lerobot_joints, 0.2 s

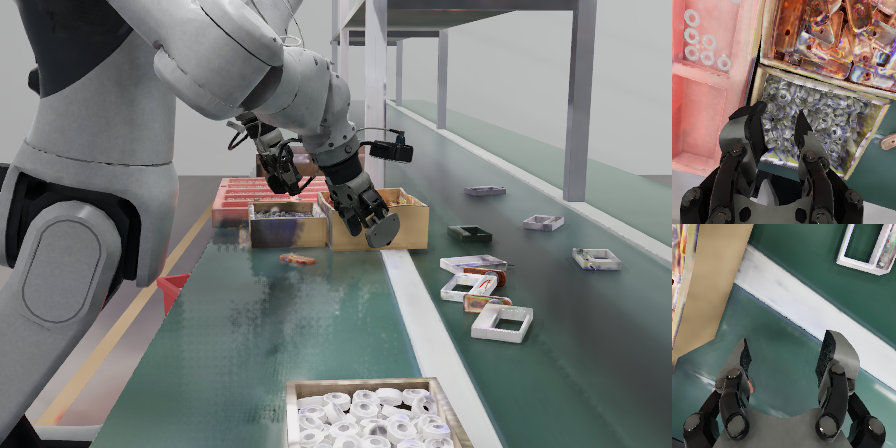R joints -34 -55 4 -107 -32 40 51, 367 -29 44, 38 27 -89, 56 -83 -1, 74. L joints -4 -48 49 -138 -102 41 72, 234 205 84, 40 13 -91, 35 -94 1, 27. Camera 282 -1275 309, 2 98 -19, 100 -2 0
{"right_j1.pos": -33.9, "right_j2.pos": -54.7, "right_j3.pos": 3.8, "right_j4.pos": -107.2, "right_j5.pos": -32.4, "right_j6.pos": 40.4, "right_j7.pos": 51.3, "right_grip.pos": 61, "left_j1.pos": -4.5, "left_j2.pos": -48.5, "left_j3.pos": 49.1, "left_j4.pos": -138.1, "left_j5.pos": -101.7, "left_j6.pos": 40.7, "left_j7.pos": 72.0, "left_grip.pos": 22}

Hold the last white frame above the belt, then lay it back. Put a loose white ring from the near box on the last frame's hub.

{"right_j1.pos": -32.8, "right_j2.pos": -59.8, "right_j3.pos": 9.0, "right_j4.pos": -96.8, "right_j5.pos": -32.0, "right_j6.pos": 39.0, "right_j7.pos": 54.3, "right_grip.pos": 61, "left_j1.pos": -4.8, "left_j2.pos": -48.6, "left_j3.pos": 49.4, "left_j4.pos": -138.1, "left_j5.pos": -101.8, "left_j6.pos": 40.6, "left_j7.pos": 71.8, "left_grip.pos": 22}
